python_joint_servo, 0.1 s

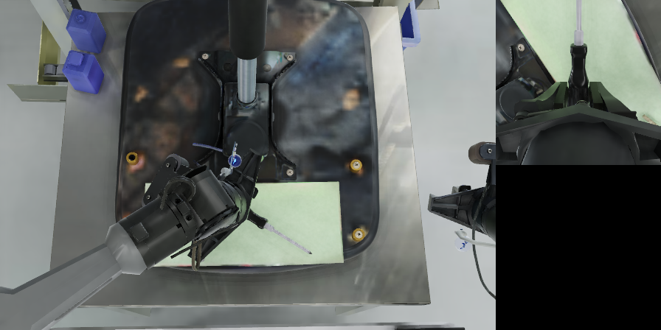R joints -7 55 -42 2 54 -2, 225 -322 127, 48 -6 -88, 12 99 1, 23. L joints -55 92 -76 6 65 -114, 218 19 116, 21 -14 -97, -81 52 -25, 21. Camera 27 3 919, 30 0 -95, -2 -100 0
right.servo_j([-0.123, 0.956, -0.741, 0.034, 0.939, -0.037])
right.gripper.move(0.023)
left.servo_j([-0.958, 1.607, -1.324, 0.101, 1.141, -1.986])
left.gripper.move(0.021)

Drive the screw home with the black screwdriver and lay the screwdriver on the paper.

right.gripper.move(0.024)
left.servo_j([-0.952, 1.653, -1.303, 0.170, 1.148, -2.003])
left.gripper.move(0.000)
